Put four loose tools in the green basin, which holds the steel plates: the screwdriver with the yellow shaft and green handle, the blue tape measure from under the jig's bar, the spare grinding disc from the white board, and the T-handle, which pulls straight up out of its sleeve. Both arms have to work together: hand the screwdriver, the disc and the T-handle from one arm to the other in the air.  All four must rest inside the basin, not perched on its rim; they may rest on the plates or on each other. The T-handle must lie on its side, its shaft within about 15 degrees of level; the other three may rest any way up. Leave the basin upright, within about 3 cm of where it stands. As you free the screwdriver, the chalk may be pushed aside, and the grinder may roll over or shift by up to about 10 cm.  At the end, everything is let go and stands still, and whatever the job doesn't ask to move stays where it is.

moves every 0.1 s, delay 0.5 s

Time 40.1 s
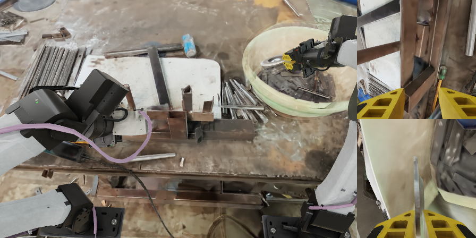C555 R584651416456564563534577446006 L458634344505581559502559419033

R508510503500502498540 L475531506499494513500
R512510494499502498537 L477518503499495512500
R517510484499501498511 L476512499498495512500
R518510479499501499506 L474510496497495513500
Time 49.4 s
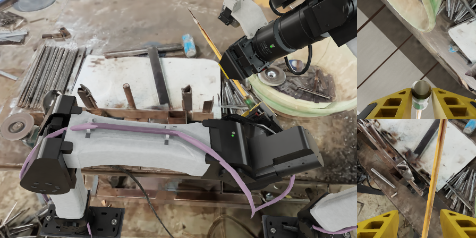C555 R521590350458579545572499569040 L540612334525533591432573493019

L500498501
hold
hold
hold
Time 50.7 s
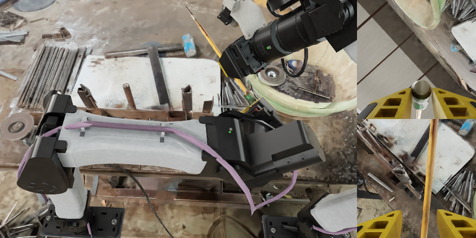C555 R521592353460578548575499566033 L540609334526531591434575493019

R497502505500501500474
R498502504500501500474
R498503503499500500491
R498503503499500500493
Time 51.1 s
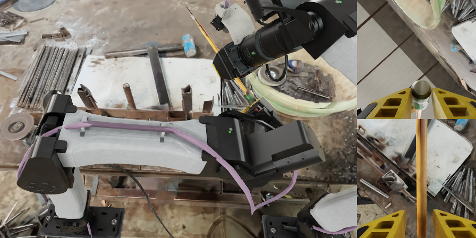C555 R519599358463578550580499560026 L540609334526531591434575493019

R498503503499500500493
R498503503499500500493
R499502502
R500502502 L501500498
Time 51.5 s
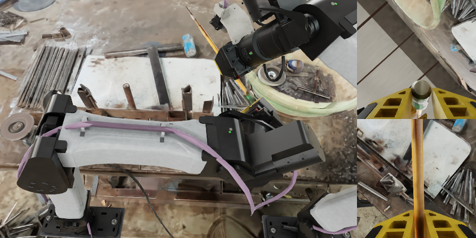C555 R519599359464578551581499559008 L540609334526531591434575493019

R500501501 L502500498
L502500499
hold
hold
hold
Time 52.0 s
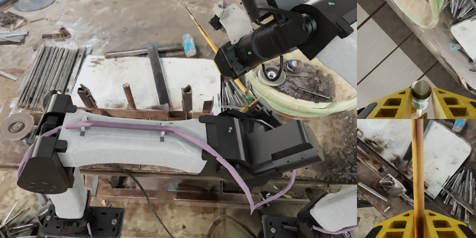C555 R518599359464578551581499559008 L540609335525532591433574493019

hold
L498501500500498497525
L494503500499496497525
L489501487496496493517
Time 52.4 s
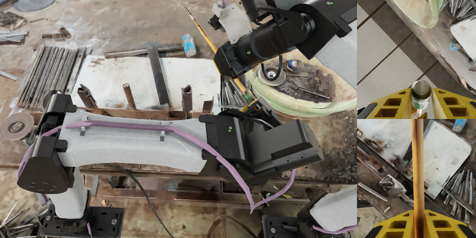C555 R518599360464578551581499559008 L539609335525532592433574492019

R502495498 L485500475492496490500
R507497513501496500493 L469499476487493483513
R512500529500492498493 L454499484482490477512
R533507540499493496493 L438499497479486474518
R547514542497493495493 L431500501477485472512
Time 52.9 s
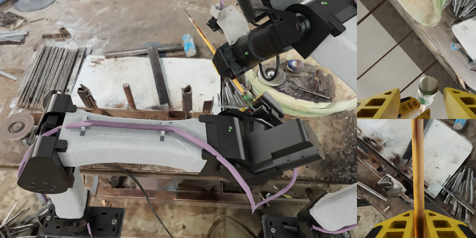C555 R518601360465579550581499559008 L539608336524530592437577491043

R560519533495494494493 L436505502478486476515
R564517528495494494493 L443511502480488481509
R564517525495493494493 L458516500484492489508
R564519524494493494493 L468518499487495495500
